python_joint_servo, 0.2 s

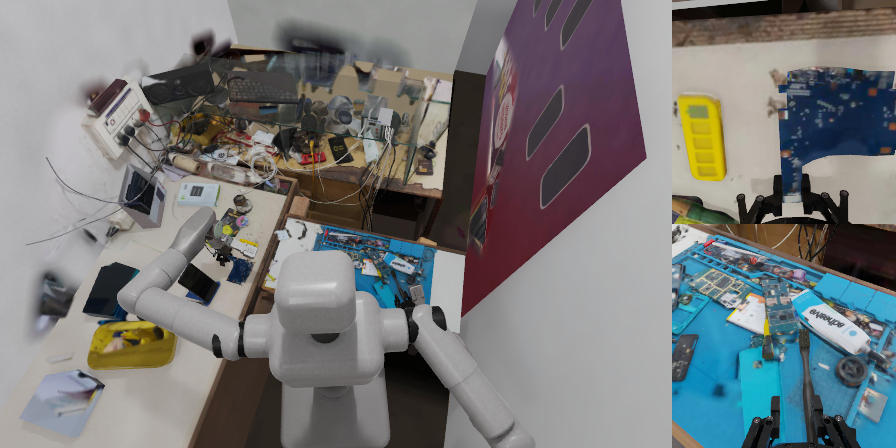R joints -81 32 11 -131 21 -5 1, 188 -269 48, 79 23 -57, 28 -96 0, 29. L joints -77 65 102 -85 3 2 -67, 407 382 14, 1 0 -100, -94 35 0, 17. Camera -193 -19 1330, 48 -2 -88, -6 -100 -1
right.servo_j([-1.415, 0.555, 0.199, -2.282, 0.375, -0.092, 0.014])
right.gripper.move(0.029)
left.servo_j([-1.352, 1.131, 1.774, -1.482, 0.055, 0.043, -1.171])
left.gripper.move(0.017)

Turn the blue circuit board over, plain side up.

right.servo_j([-1.426, 0.530, 0.207, -2.275, 0.360, -0.102, 0.037])
right.gripper.move(0.030)
left.servo_j([-1.387, 1.128, 1.822, -1.483, 0.034, 0.044, -1.154])
left.gripper.move(0.000)
